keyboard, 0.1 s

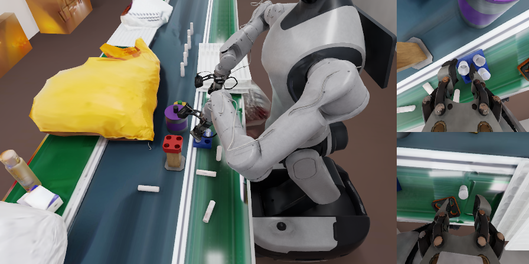R 77 844 1053, -25 97 0, -1 0 100, 53. L -3 846 791, -33 92 22, 53 -1 85, 25. Camera 919, 0 73 69, 100 0 0

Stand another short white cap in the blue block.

L> d1 f2 s2 i1 j2 x25
